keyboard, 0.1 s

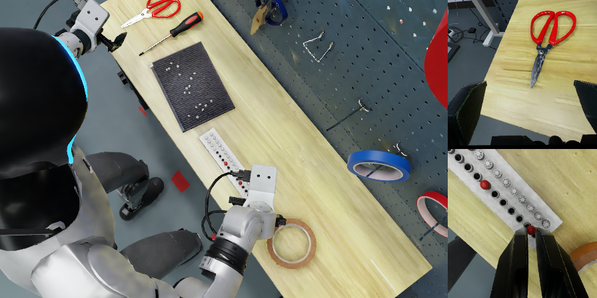R 70 830 118, 7 94 33, 99 -2 -15, 7. L -269 794 539, 37 52 77, 76 31 -57, 82. Camera 873, 0 96 28, 100 0 0

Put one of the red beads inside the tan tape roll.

R> d5 r5 s6 k1 e1 l1 x4
